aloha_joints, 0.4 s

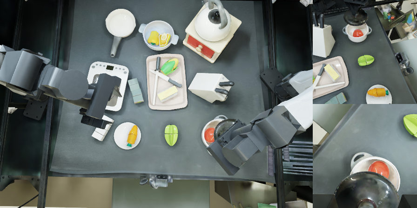R joints 3 93 78 -63 0 -2, -175 -224 138, -13 18 -98, 78 62 1, 23. L joints 1 73 77 -46 -1 0, -103 144 260, -22 -71 -67, -95 30 0, 74. Camera -208 27 896, 18 0 -98, -1 -100 0
[0.017, 1.272, 1.352, -0.809, -0.010, -0.007, 1.00, 0.048, 1.624, 1.365, -1.093, 0.004, -0.030, 0.31]

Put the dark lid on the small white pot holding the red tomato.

[0.017, 1.272, 1.352, -0.809, -0.010, -0.007, 1.00, 0.012, 1.554, 1.323, -1.086, -0.022, -0.072, 0.00]
